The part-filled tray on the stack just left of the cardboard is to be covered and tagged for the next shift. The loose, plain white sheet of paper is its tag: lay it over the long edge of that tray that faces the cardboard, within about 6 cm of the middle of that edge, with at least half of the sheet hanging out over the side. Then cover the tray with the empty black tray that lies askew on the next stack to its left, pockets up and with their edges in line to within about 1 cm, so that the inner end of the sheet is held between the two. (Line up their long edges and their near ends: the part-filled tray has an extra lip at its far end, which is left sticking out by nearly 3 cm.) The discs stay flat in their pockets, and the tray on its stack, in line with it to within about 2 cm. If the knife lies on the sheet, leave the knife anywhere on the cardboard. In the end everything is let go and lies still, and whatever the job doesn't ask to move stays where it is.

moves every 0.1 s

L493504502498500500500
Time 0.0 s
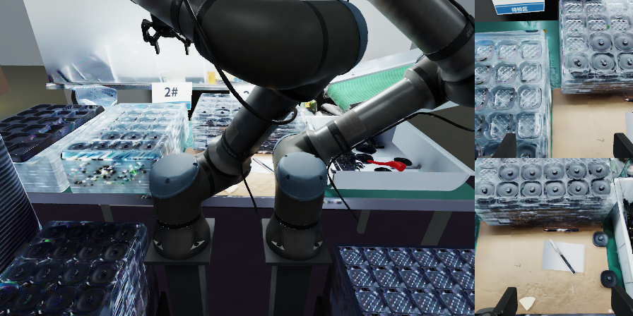C528 R523534462501588548600501496088 L452532491499587549600503497088

L473517508493499500500
L446535515485498500500
L423554519479497500500
L412568518475498500500
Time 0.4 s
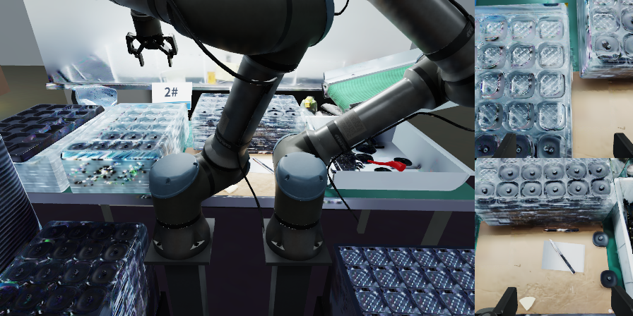C528 R523534462501588548600501496088 L432546496498595531600502499088

L411576513474499499500
L419576507476500499500
L435566502480500498500
L459545499487500499500
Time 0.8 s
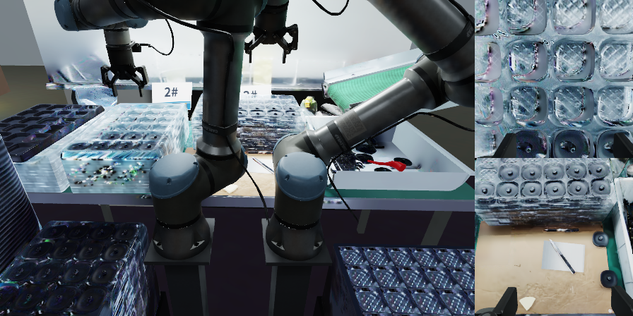C528 R523534462501588548600501496088 L405572498499600503600501499088

L480521499494500499500
L495505500
hold
hold
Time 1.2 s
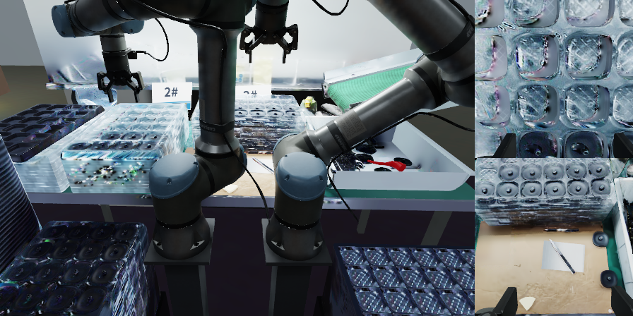C528 R523534462501588548600501496088 L402575498500600500600500499088

hold
L494498502
L481495507
L461490512500502500500
L440487517
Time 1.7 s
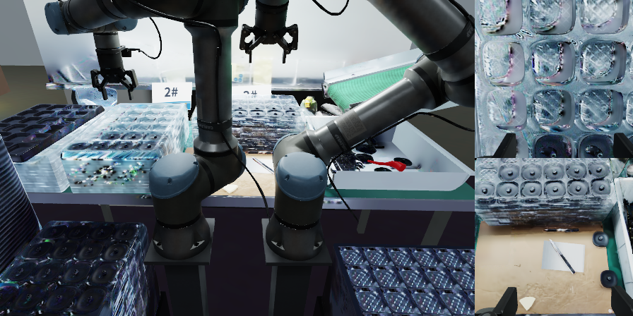C528 R523534462501588548600501496088 L394572501500600500600500498088

L421486518500503500500
L407488517500503500500
L397491512500504500500
L391496507499504500500
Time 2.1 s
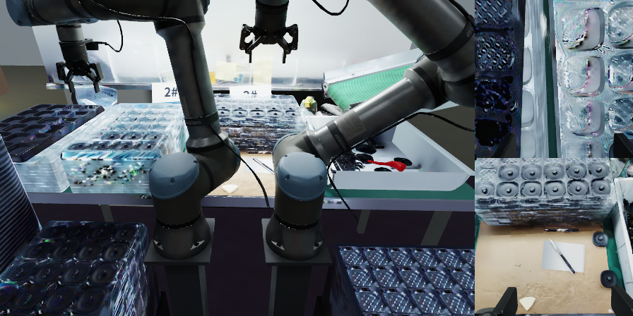C528 R523534462501588548600501496088 L360568507499600500600501494088

L390502499499504500500
L393507493500504500500
L401511486500503499500
L413514483500503499500
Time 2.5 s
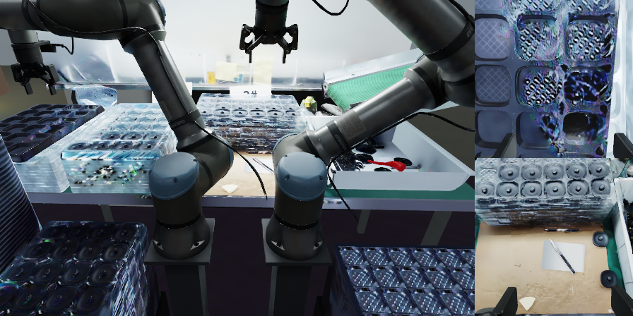C528 R523534462501588548600501496088 L326570505499600500599501490088

L427515481
L446513483500502500500
L466509488
L486504494
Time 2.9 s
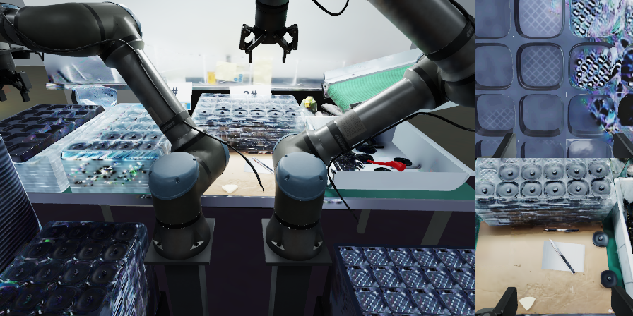C528 R523534462501588548600501496088 L304574500500600500599500487088

L496502498
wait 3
R499501500500501500500
R495503500499505502500
R490508500498511503500
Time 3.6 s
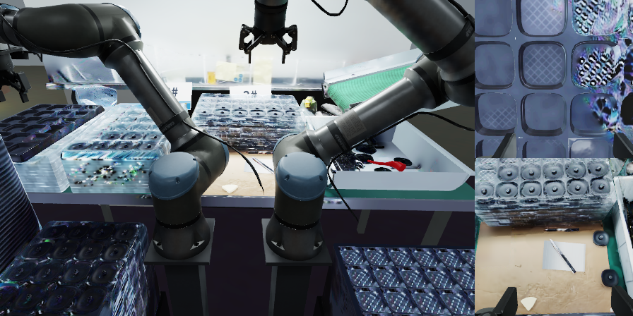C528 R522535462502588547600502493088 L304574499500600500599500487088

R484513501496518505500
R480518503496524507500
R477523506495530509500
R476530510495534510500
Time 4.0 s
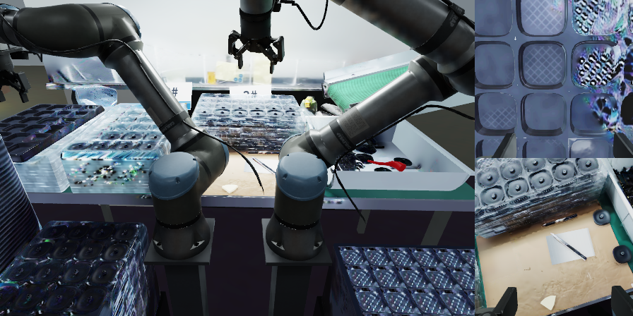C528 R515541464507591541592510462088 L304575499500600500599500487088

R476536515494538510500
R477542520494541511500
R480547524494544511500
R485553528495547512500
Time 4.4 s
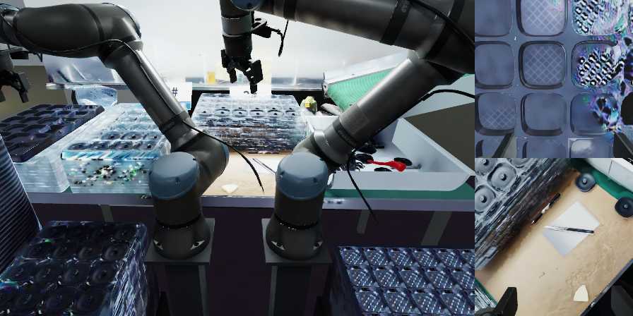C528 R507556471512595529559517421088 L304575499500600500599500487088

R492557532495548512500
R498561534495549511500
R505563535495549511500
R511564533496549510500
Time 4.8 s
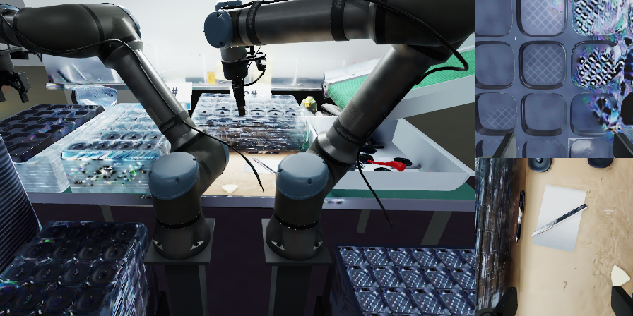C528 R507578483512598516500516401088 L304575499500600500599500487088

R518562531496548510500
R522560527496545509500
R525557524496542508500
R526553519497539507500
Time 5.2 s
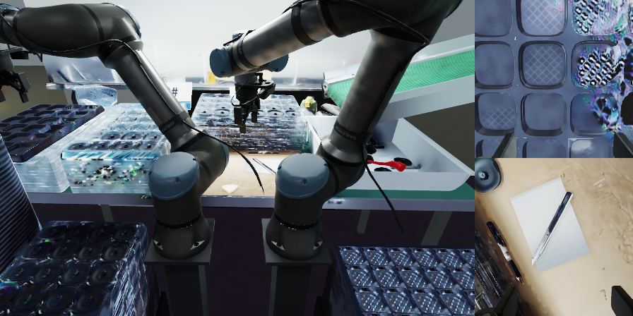C528 R514600493507600505446508416088 L304575499500600500599500487088

R526547515497535506500
R525540510497530505500
R521532507498524504500
R516524504498518503500
